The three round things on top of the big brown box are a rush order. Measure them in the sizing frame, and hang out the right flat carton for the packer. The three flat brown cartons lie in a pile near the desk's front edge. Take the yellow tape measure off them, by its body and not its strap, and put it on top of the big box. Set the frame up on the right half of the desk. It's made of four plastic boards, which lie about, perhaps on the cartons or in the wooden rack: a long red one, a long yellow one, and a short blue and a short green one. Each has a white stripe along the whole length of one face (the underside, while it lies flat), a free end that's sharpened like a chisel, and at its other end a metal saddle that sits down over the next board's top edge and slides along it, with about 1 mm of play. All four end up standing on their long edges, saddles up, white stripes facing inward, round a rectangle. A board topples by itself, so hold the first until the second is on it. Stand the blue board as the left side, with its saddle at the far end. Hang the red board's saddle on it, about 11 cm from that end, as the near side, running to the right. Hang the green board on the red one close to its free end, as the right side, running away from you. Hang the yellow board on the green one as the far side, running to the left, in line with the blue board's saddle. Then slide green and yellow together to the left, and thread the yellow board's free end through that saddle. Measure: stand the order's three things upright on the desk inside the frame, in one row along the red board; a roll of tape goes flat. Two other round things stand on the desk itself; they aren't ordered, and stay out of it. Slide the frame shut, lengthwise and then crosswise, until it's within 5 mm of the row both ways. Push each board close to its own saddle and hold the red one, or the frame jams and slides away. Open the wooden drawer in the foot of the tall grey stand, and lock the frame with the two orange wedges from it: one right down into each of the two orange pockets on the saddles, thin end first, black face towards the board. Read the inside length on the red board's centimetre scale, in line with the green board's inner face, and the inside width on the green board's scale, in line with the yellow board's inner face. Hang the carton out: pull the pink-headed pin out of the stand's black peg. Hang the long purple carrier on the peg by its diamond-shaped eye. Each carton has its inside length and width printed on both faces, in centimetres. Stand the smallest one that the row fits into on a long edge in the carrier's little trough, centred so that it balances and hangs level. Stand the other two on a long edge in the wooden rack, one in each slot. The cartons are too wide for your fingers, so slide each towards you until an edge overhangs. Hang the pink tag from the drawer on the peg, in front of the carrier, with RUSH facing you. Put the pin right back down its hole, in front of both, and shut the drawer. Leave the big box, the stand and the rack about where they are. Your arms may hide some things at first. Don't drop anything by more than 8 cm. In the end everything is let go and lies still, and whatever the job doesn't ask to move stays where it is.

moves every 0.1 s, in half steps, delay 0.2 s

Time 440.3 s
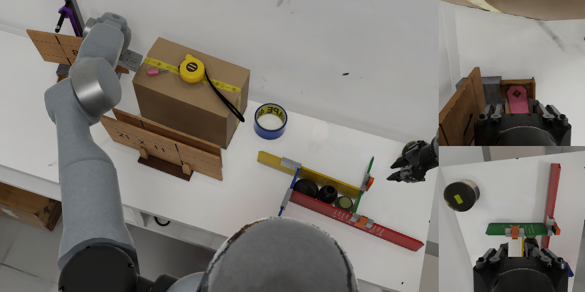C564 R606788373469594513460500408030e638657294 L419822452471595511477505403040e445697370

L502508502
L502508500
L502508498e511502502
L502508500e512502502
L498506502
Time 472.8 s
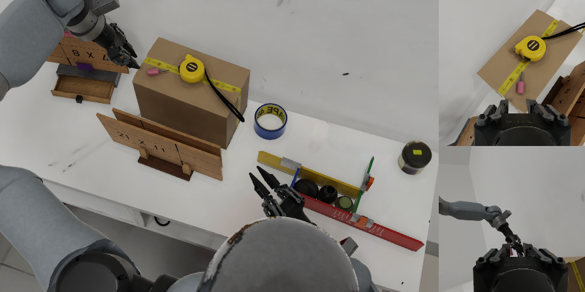C564 R524754362437468570565527571023e610760230 L456768439537592513527503404032e402678346

L508508497495506507500
L508508499495508507500
L510506496495508505500e523484518
L504504499e514486510
hold
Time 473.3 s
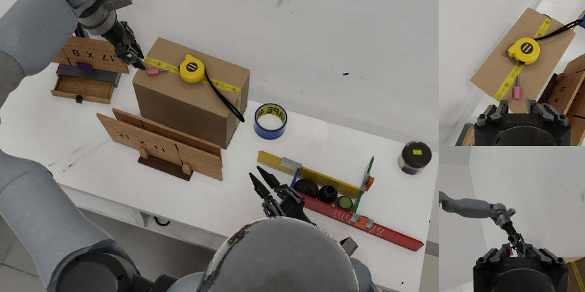C564 R524754362437468570565527571023e610760230 L460769439534594506519499402032e407677351

hold
hold
hold
L507516503
L511530506
L512536502500502500500
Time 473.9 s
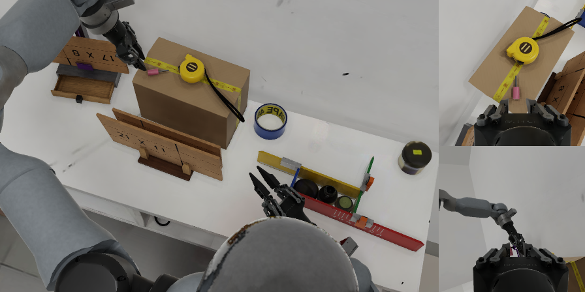C564 R524754362437468570565527571023e610760230 L460770439533594505518499402032e409675352

L509524503
L506518501
L508516501
L506516499
L506514499
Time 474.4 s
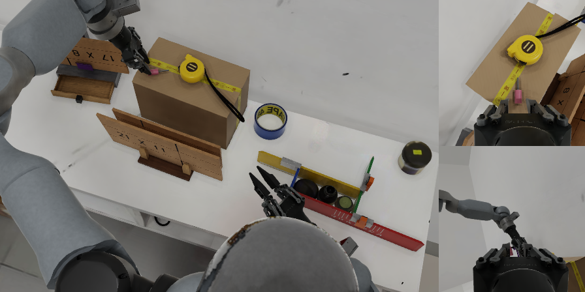C564 R524754362437468570565527571023e610760230 L462776440533594506518499402032e411677354

L506514501
L504510501
L504510499
L504510499
L506508499
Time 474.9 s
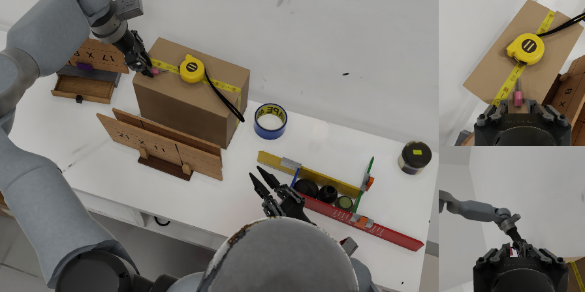C564 R524754362437468570565527571023e610760230 L463779440533594505518499402032e412678355

L504504499
L502502500502500500494
L500502500500500500494
L501502496500500500488
L502500498500500500488
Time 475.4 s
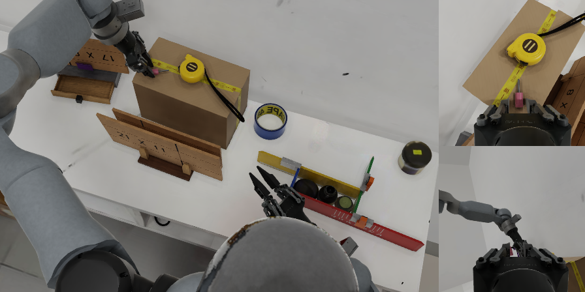C564 R524754362437468570565527571023e610760230 L463780440534594506518500402029e412679355

L502500498500500500488
L500500500500500500489
L500500500500500500491
L500500500500500500492
L500500500500500500495
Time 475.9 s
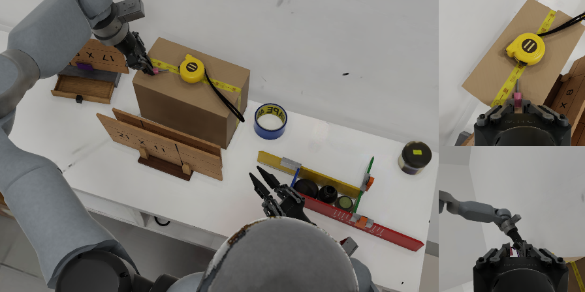C564 R524754362437468570565527571023e610760230 L464780440534594506518500402014e412679355

L500500500500500500495
L500500498500500500504
hold
hold
hold
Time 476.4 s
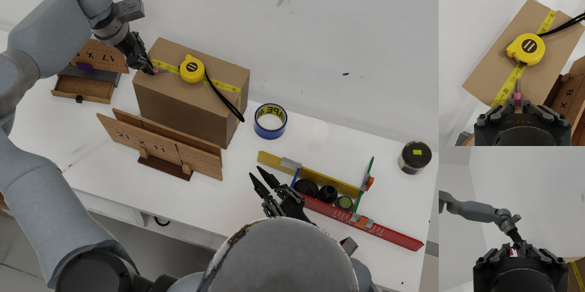C564 R524754362437468570565527571023e610760230 L464780440534594506518500402013e412678354

hold
L500462502504504501500
L500422502511508502500
L505436503523514502500
L506478497529520505500
L506502489530522507500
L509500490530524507500
